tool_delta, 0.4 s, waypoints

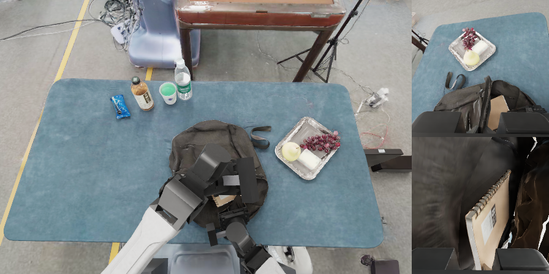R 126 830 103, -21 53 82, -13 -85 51, 9. L 77 613 138, 72 65 27, 12 27 -96, 8. Camera 878, 0 92 38, 100 0 0

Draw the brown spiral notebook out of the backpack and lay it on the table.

R491496449486495503493 L500500500500500500495
